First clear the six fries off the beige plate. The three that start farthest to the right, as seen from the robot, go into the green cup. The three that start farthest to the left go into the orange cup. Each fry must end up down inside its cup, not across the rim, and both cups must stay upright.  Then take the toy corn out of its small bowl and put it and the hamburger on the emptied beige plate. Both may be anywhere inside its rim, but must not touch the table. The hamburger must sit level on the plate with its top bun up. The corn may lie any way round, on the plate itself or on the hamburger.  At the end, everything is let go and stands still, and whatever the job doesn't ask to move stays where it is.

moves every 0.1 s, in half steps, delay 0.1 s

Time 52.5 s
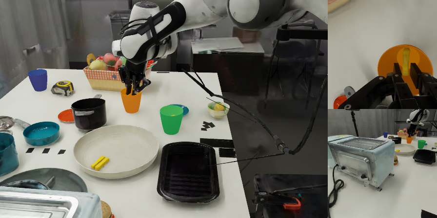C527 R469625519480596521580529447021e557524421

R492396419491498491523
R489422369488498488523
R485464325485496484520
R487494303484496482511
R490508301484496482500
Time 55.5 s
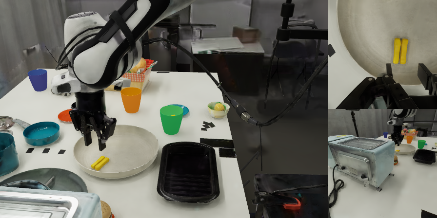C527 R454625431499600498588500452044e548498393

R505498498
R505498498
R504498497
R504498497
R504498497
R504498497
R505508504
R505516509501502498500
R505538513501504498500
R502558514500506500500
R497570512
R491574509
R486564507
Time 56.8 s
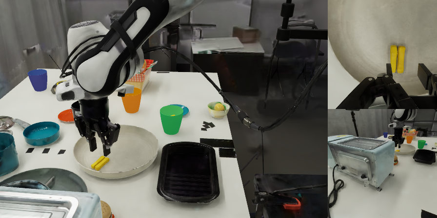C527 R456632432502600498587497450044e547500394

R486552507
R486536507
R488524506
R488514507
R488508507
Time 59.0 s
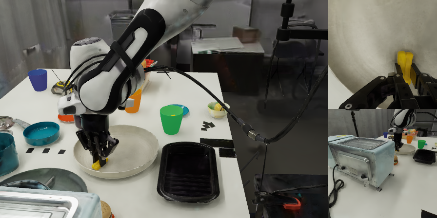C527 R455640433499600499587500450018e544506395

R503500499498500499481
R503500499498500499481
hold
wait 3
R503478499
R501456498
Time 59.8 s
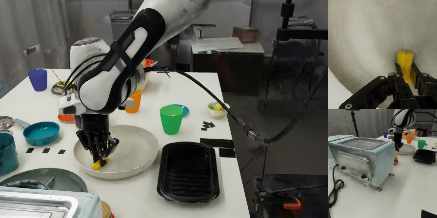C527 R455640433500600499587500450018e545505395

R500402500
R503352499501498503490
R510326531505494504490
R522320561508492506490
R539370609510488507490
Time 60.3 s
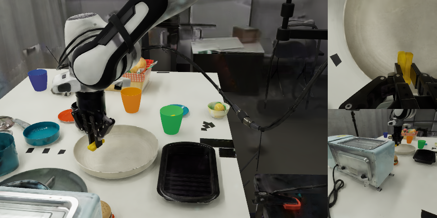C527 R452623437498600501587502450018e548499394

R552422644512486508490
R553468669514484509490
R548492680515484509490
R530498685518482513490
R518500687517482515490
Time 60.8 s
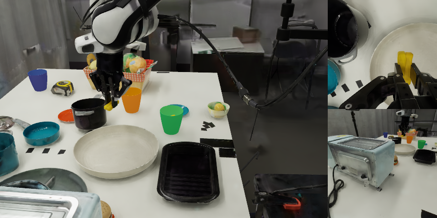C527 R462608466494600507589509456018e556494401

R511500689517482515490
R507498691519482516490
R502502689517484515490
R499506685516484514490
R491524651512488512490
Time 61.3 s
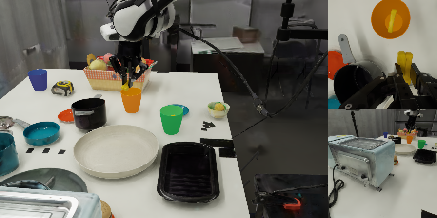C527 R469608501487598516592518464018e559504413

R486540619508490511490
R479554572506492507490
R474558541504492506490
R474556518502494505490
R476554509502494505490
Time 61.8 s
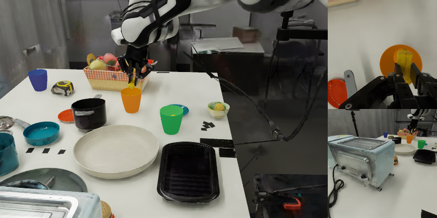C527 R471616519484597520592522468018e559519421

R480548506502496505490
R480546504504496506490
R483536503504496506490
R485526499504496506490
R484512501504496506490
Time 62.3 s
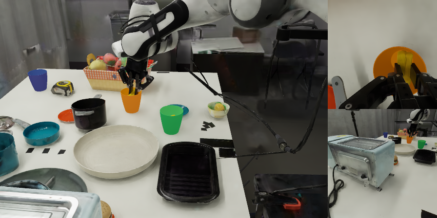C527 R471626519484597519592521468018e558526423

R483502503506496507490
R483496503506496507490
R483494503504496506490
R486494502504496506490
R487496500504496506490
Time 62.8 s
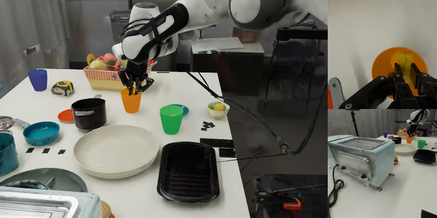C527 R471628519483597519592522469018e558527423

R489496499503496504490
R495500497
hold
hold
hold
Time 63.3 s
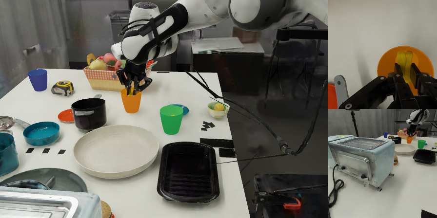C527 R469627519481596520592524471018e558528423

hold
hold
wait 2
R500498500499500502514
R500498500499500502512
R501498498499500502512
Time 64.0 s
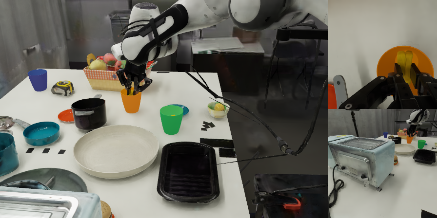C527 R469627519481596520593524471021e558528423

R501498498500500500505
hold
hold
hold
hold
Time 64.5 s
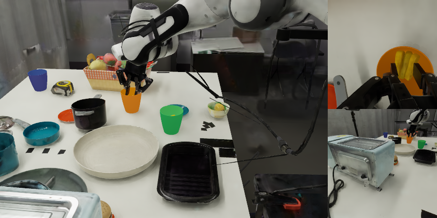C527 R469628519481596520592525471030e558527423

hold
hold
hold
R500478500
R500458500
R517416497498500499500
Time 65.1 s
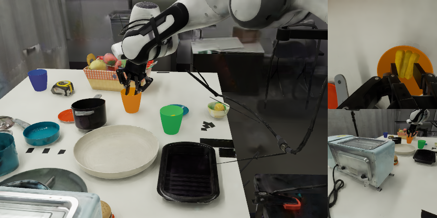C527 R469626519481596521592525471030e559525423

R535382492495498496500
R593400477491494491509
R645430464486490487510
R686472453482488483508
R705498444481486480500
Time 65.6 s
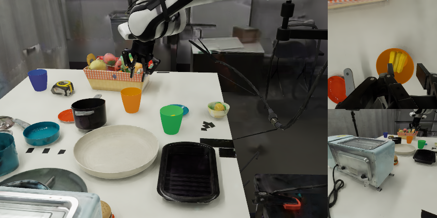C527 R479610520482596519594523474040e565511421

R705508440481484480500
R698508436480482482500
R691504437482482483500
R687502440481482484500
R679510445483484485500
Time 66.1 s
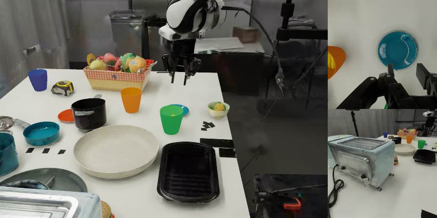C527 R517613513492599508598509482040e580493420

R669518447484486486500
R636522456487490490500
R607524466491492491500
R571516480495494496500
R550512493497494496500
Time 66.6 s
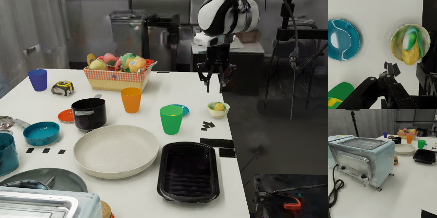C527 R545617505499600498599501488040e590486417

R528504502
R514498509
R503494512
R499494515
R499494515
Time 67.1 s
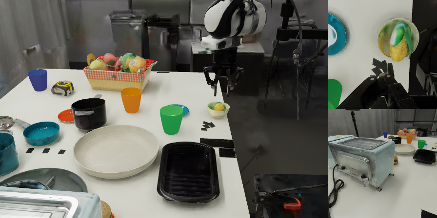C527 R550619502500600496600500490040e591485417

R499496515
R500498513
R501500512
R502500510
R501502507
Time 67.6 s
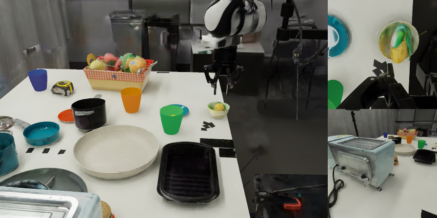C527 R550618503500600498600500490040e591484416

R502504505
R501506503
R502506501
R500506500
R499504502
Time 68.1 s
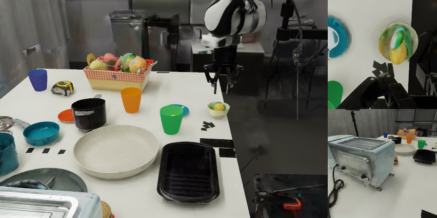C527 R550618504500600498600500491040e591484417

hold
hold
hold
hold
hold
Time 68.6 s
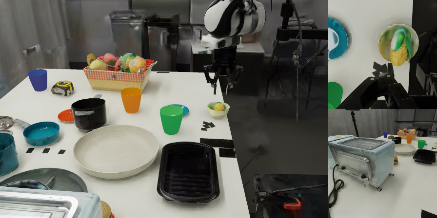C527 R550618505500600498600500491040e591485417

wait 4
R501508503
R499518511500504500500
R499536522
R501552531500508500500
R499560530502508501500
R497562530502506501500
R495560524e503544537
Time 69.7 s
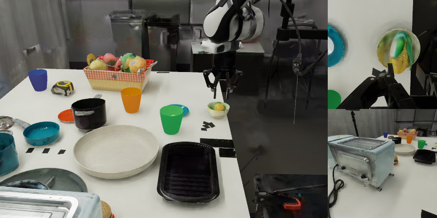C527 R551624507501600496599499488040e591489421

R493558519e503540532
R493550514505502503500
R491542509505502503500
R492530507505502504500
R492520503505502504500
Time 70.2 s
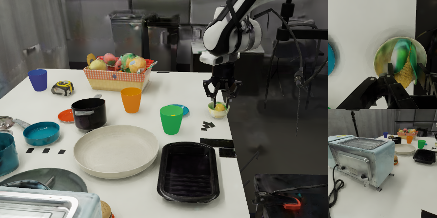C527 R552634508502600496599497487040e590495425

R491512505505502504500
R493506506505502504500
R493504506505500504500
R493502506505500504500
R493502506505500504500
R493502506505500504500
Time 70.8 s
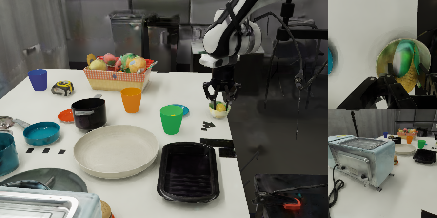C527 R551635508502600496599498487040e590496426

R494504504
R497504501
R499502497
R500500496
R500500496
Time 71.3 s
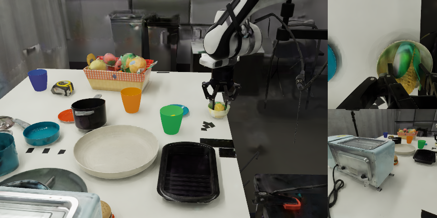C527 R550636509500600498599500487040e590497427

R502498496
R502498496
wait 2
R501496498
R501496498
R501496498501500498460
R501496498501500498460
R501496498501500498462
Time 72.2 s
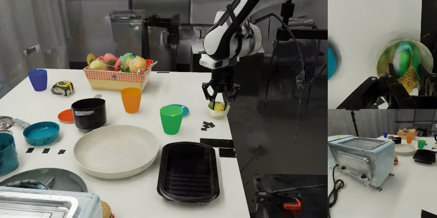C527 R550636508500600498599500487032e591497427

R501496498500502500472
R500498500500502500472
R500498500500502500472
hold
hold
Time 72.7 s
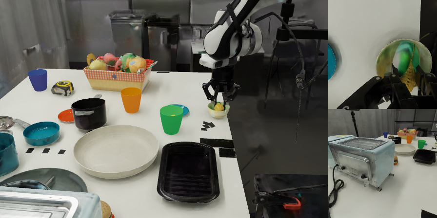C527 R551636508500600498599500486028e591496426

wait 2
R500480500
R500460500
R500410500
R500368496
R478342476
R456330457496504500490
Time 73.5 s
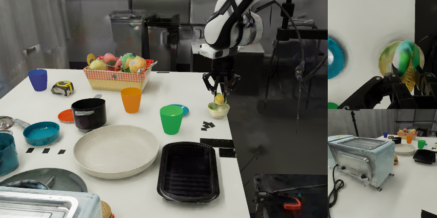C527 R550624510501600501599499486027e591491422

R412372428495506502490
R380418408493508501490
R355468394493508501490
R345498392493510501490
R346510396493510501490
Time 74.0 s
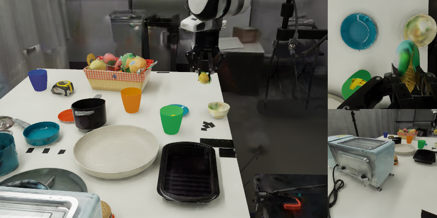C527 R531604499500600501599500483027e588480410

R348510404494510499490
R348510410494510499490
R347510417496512498490
R343512424496510498490
R342514428496510498490
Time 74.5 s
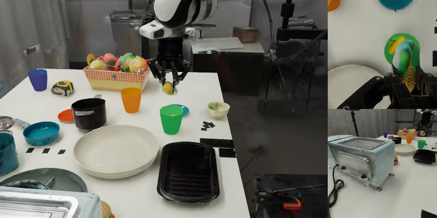C527 R501604478499600500597501477027e578481405

R338520430497510496490
R337526432495510496490
R344554437495508496490
R350580443497508496490
R379612461497506496490
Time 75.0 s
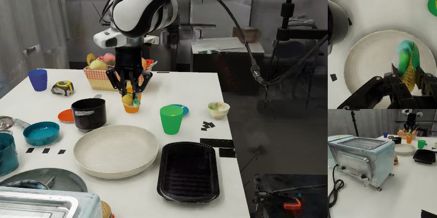C527 R472607460498600499596501472027e565488403

R405634477498506495490
R436626499
R456610514
R467584522
R475564526
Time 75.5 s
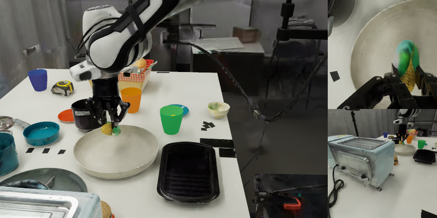C527 R460626452501600497595498469027e553503406

R480546524
R482536520
R483526516
R484520515
R486516516
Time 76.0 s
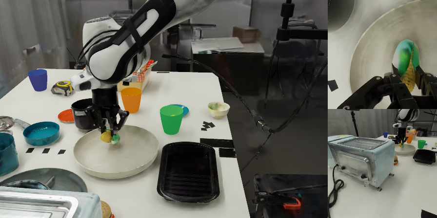C527 R459633453501600497595498469027e551508407

R486514516
R490514513
R494510508
R496506505
hold
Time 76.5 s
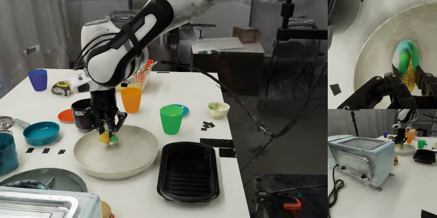C527 R457635455500600498595499469027e550511407

hold
R504496497
R505496498
R506498496
R506498496
R506498496
R506498496
R506498496
R506498496500500500522
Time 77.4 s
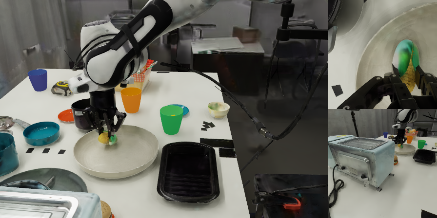C527 R456635456500600499595500469027e550512408

R506498496500500500523
R505496498500500500523
R505496498500498500516
R503494499500500500506
R503496499
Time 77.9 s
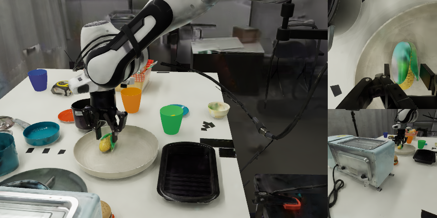C527 R457635455500600498595499469050e550512408

hold
hold
hold
hold
hold
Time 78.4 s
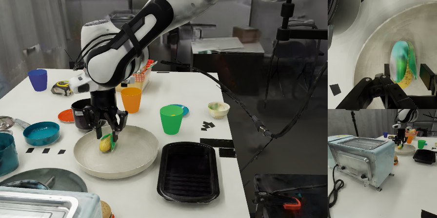C527 R457634455501600499595499469049e550510407

hold
R497480501
R497460501
R499414488499500502538
R504378473497502501538
R511384417494504499535
R517406365491506500525
R523448321487508500516
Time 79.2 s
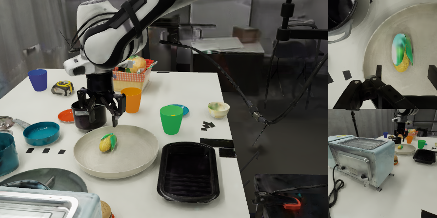C527 R455619452499600500595501468075e553502404

R528482301487508500507
R526500300488510503500
R523506305488512506500
R521506311490512506500
R519502314490512506500
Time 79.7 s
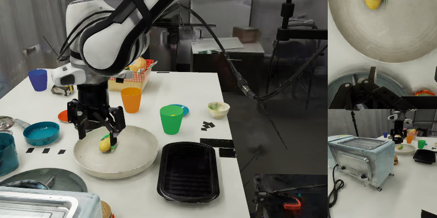C527 R459616417500600494593498464087e557488393

R516498322492510507500
R512496329493510506500
R509494358495508506500
R505494385496506505500
R500494420496504505500
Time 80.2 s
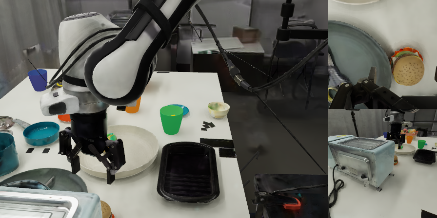C527 R462618385498600491592498460087e558482383

R496494443496504505500
R491494467496504505500
R487494481496502505500
R486492487496502505500
R485492489496502505500
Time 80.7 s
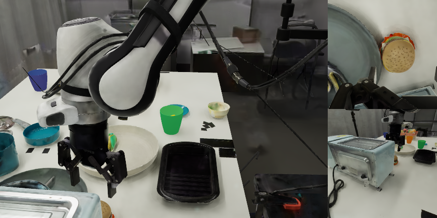C527 R464618377498600491591498459087e559480380

R485492489496502505500
R485494489496502505500
R487494490
R491496491
R494498495
R496500498
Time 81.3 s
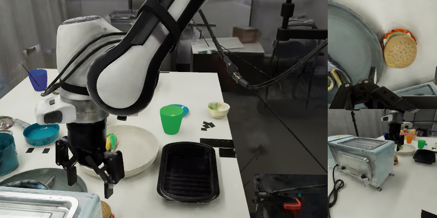C527 R462617376496599489591499457087e559480380

hold
hold
hold
hold
hold
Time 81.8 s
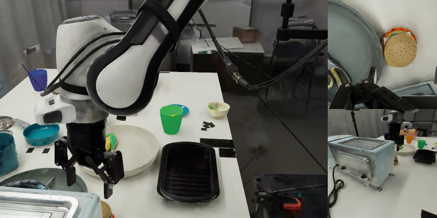C527 R462617376496599489591499458087e559480380

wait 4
R499512506
R502524510
R504546511
R503564508
R501576503
R499582497
R497572496
